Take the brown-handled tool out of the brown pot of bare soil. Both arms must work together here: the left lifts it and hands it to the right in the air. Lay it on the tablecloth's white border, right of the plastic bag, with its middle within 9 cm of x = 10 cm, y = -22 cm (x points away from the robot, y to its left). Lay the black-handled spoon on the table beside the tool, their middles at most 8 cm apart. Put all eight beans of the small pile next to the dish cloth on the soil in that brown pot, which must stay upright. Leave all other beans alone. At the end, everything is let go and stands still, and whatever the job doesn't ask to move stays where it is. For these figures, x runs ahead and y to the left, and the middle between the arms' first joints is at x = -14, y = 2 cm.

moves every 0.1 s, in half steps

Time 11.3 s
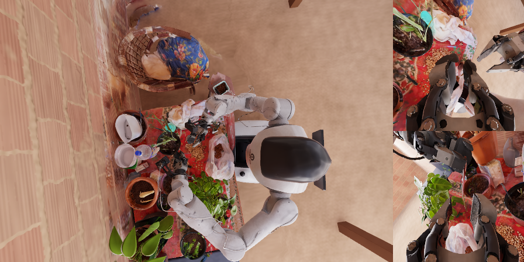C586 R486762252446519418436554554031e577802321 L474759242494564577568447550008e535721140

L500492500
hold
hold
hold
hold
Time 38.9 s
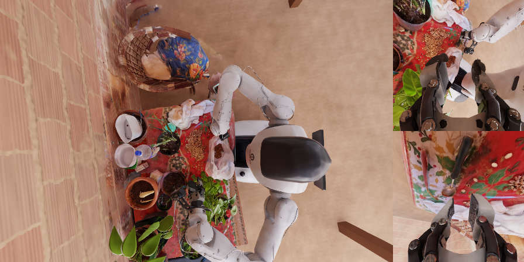C586 R525847290493598517416503446024e539731336 L494744209493563577568446550034e560720115

R488494521496466493500e524496533
R488496517494468493500
R486498520495468495500
R487500524497468495500
R487502524497466495500e507472503
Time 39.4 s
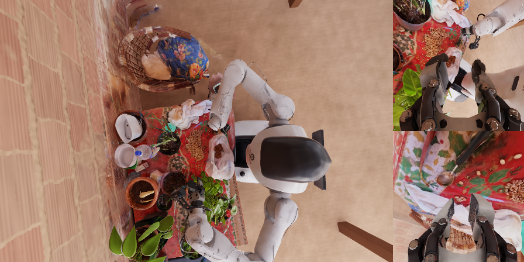C586 R521846294493599509441503419024e544729343 L494744209493563577568446550034e560720115

R487504522497466495500e500464492
R485502526499466494500
R485504526497466495500
R485506526497468495500e493466479
R485508524499468494500e487466470
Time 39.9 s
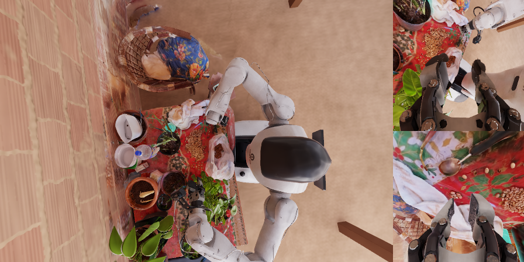C586 R517847299496600502471501404024e544722340 L494744209493563577568446550034e560720115

R484506526501468496500
R492506518499480496500
R495506515499484496500
R495506513499482496500
R493504516500482498500
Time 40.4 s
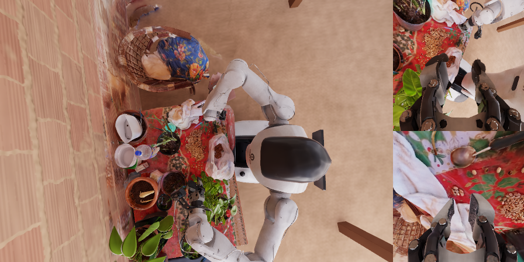C586 R515848302498600500491500400024e542718337 L494744209493563577568446550034e560720115

R495504513500486498500
R495504513499486496500
R495506513499482496500
R495504513501488498500
R500502508
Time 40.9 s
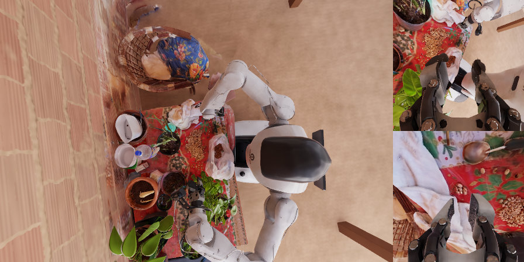C586 R513849304500600499504499400024e541718335 L494744209493563577568446550034e560720115

R503502503
R503502503
R503502503
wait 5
R503516497500500500510
R507530496500500500510
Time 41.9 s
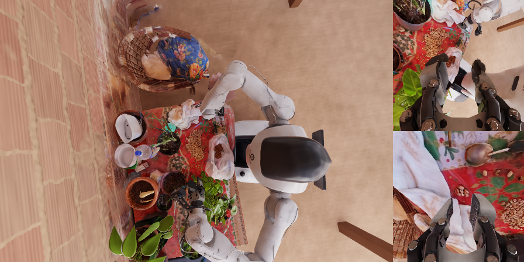C586 R514851305500600500504500400030e541719334 L494744209493563577568446550034e560720115

R507528494500500498506
R503522495
R501520496
R501514496
R497510495
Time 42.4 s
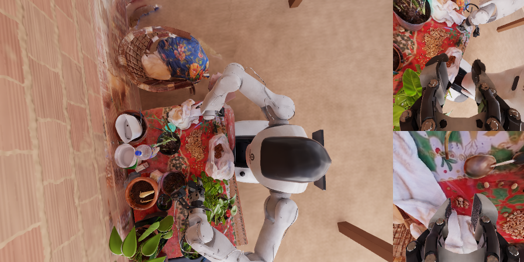C586 R515856305502600500504500400033e539723333 L494744209493563577568446550034e560720115

R491510496
R487506497
R485502497
R487502497
R491504496
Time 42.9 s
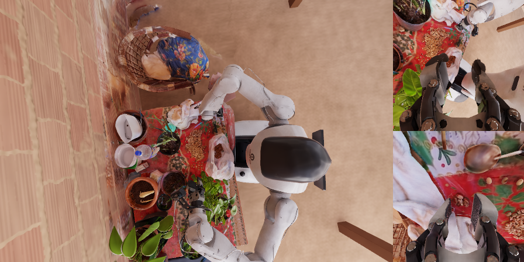C586 R512858305501600500504500400033e538725332 L494744209493563577568446550034e560720115

R495504497
R497500497
hold
hold
hold
hold
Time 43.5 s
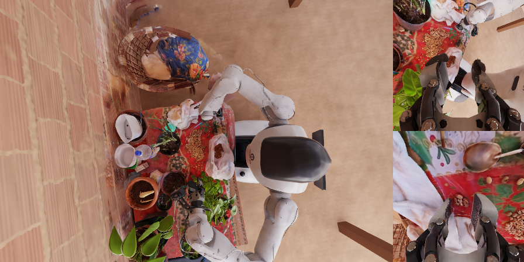C586 R512858304501600500504500400033e537725332 L494744209493563577568446550034e560720115

R500500498498500500494
R500500498498500500494
R500500500500500500489
R500500500500500500489
R500498500500500500489
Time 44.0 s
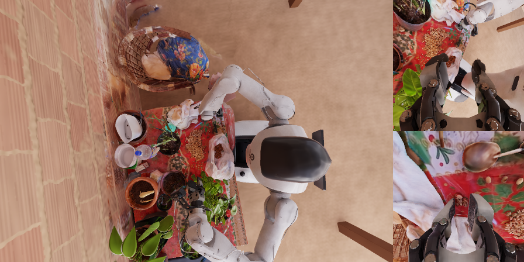C586 R512858304501600499504499400019e538725332 L494744209493563577568446550034e560720115

R500498500500500500489
R500498500500500500491
R500500500500500500493
R500500500500500500494
R500500500500500500495
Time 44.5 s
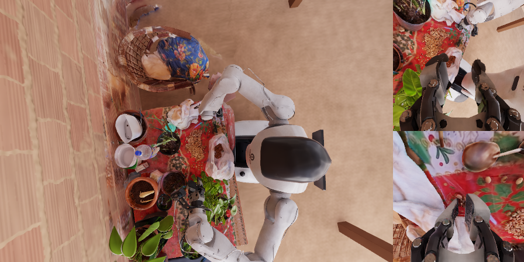C586 R512858304501600499504499400010e538725332 L494744209493563577568446550034e560720115

R500500500500500500495
R500500500500500500504
hold
hold
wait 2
R500482500
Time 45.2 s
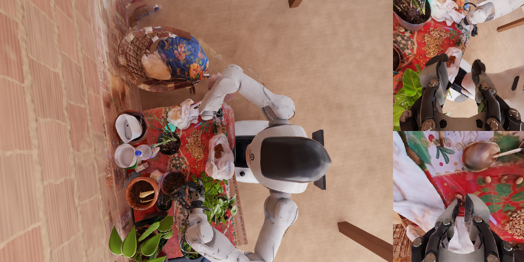C586 R512857304501600499504499400009e538724332 L494744209493563577568446550034e560720115

R500464500
R497456503
R499456504
R499474504
R499492502
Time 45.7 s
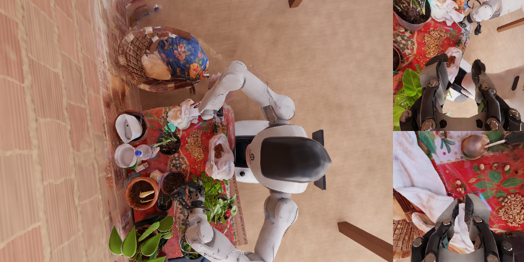C586 R512849304501600499504499400009e540718334 L494744209493563577568446550034e560720115

R503500503
R503500503
R503500503
R503500503
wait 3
R491484478496510499500
R481468455489518498500
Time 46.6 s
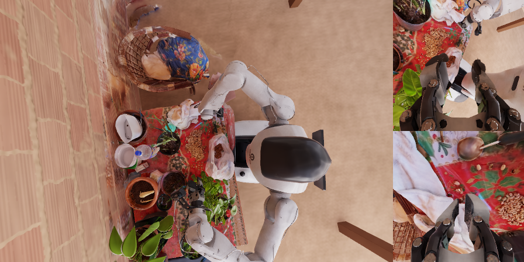C586 R512847301503600497498497400009e541717334 L494744209493563577568446550034e560720115

R471456439485520499500
R471454439487522497500
R471456439487522497500
R470460441485522499500
R472462441485522499500
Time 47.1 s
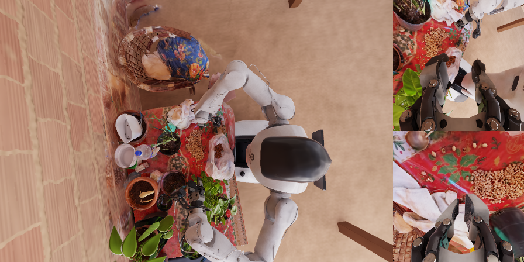C586 R506836286504599484477485404009e541716334 L494744209493563577568446550034e560720115

R470464443487524497500
R470466441487524497500
R471470439485524497500
R473472436485526495500e494520501
R471474437485528495500
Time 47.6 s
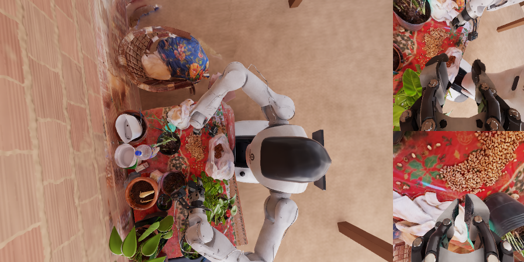C586 R499828271503596471454476415009e540718334 L494744209493563577568446550034e560720115

R469478435483530496500
R471482437485530495500
R471484437485530495500
R471486435485530495500
R469488435485530495500
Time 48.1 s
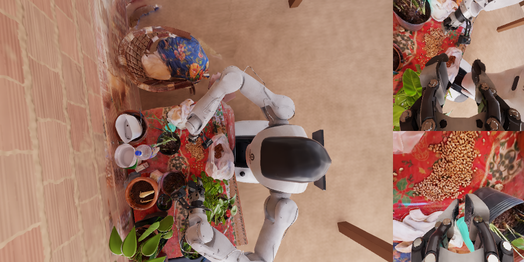C586 R491823255497590458430468436009e537723331 L494744209493563577568446550034e560720115

R468490433485530495500
R467494436485530495500
R469496435485530495500
R469496435485532495500
R469496435486532493500
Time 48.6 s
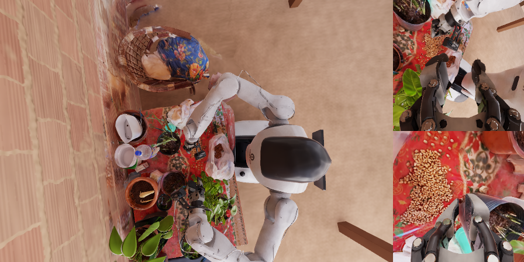C586 R482821239487584448413465465009e534729325 L494744209493563577568446550034e560720115

R467498436486530493500
R467498436487530497500
R469500435487530497500e487540472
R471500435487528495500e489542470
R469498435487528495500
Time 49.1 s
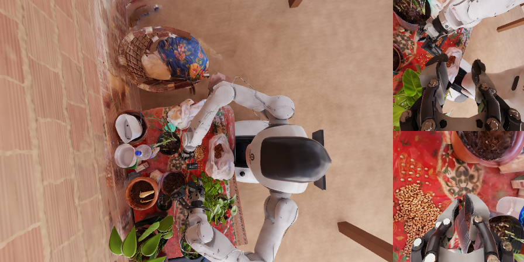C586 R473821225476579444406466492009e530736318 L494744209493563577568446550034e560720115

R467496436487528495500
R467496436488528494500
R467496436489526496500
R468494433489524496500
R469494437489526496500
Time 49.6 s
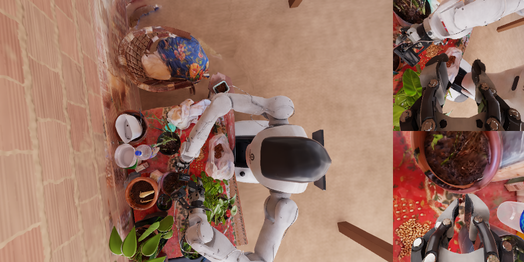C586 R463820208464574443407471522009e528743305 L494744209493563577568446550034e560720115

R467496438491524498500e500540445
R469502437491522496500e504542437
R482504459493514497500
R489516470496508499500
R482522473498508499500
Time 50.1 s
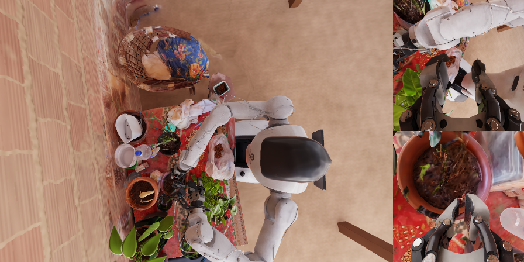C586 R457821198457571445411474536009e528750293 L494744209493563577568446550034e560720115

R485524469498506499500
R491514479
R495516487
R493518489
R496518491
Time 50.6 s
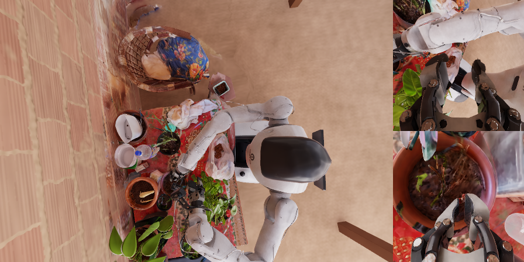C586 R454825193456571445411475538009e530754285 L494744209493563577568446550034e560720115

R498516492
R496514493
R498514492
R496514493
R499514494
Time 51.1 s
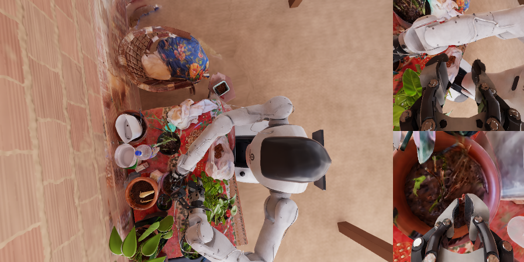C586 R453829192456571445411475538009e532756281 L494744209493563577568446550034e560720115

R499508496
hold
hold
hold
hold
